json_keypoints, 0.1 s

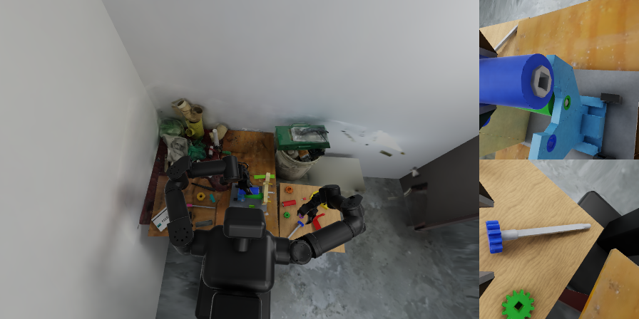R 249 -394 54, -41 20 -89, 74 64 -19, 64. L 350 -35 217, -17 -44 -88, 98 4 -21, 44. Camera -85 14 1424, 47 2 -88, 9 -100 2
{"right": {"points": [297.3, -418.2, 160.7, 217.5, -420.8, 61.8, 279.5, -366.8, 45.8]}, "left": {"points": [370.3, 17.0, 323.5, 381.1, -34.0, 210.8, 318.8, -36.8, 224.2]}}

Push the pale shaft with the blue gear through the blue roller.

{"right": {"points": [296.2, -416.4, 155.4, 216.3, -425.4, 56.9, 276.5, -368.9, 39.1]}, "left": {"points": [377.9, 4.8, 320.3, 380.5, -46.0, 209.0, 334.1, -46.9, 218.4]}}
